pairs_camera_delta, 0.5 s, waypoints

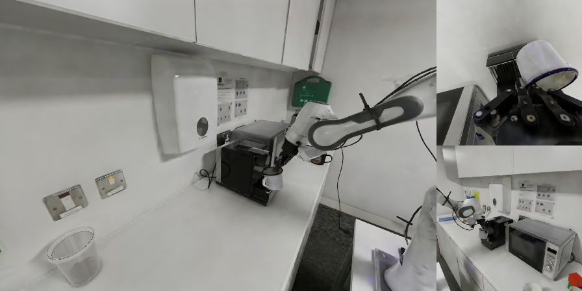R 279 116 776, -30 81 50, -77 11 -63, 10. Camera 546, 0 -93 -36

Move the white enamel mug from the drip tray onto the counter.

position x=+37 y=+20 z=-43 rotation rx=+2.2 ry=-0.9 rz=+2.5 grip=-10
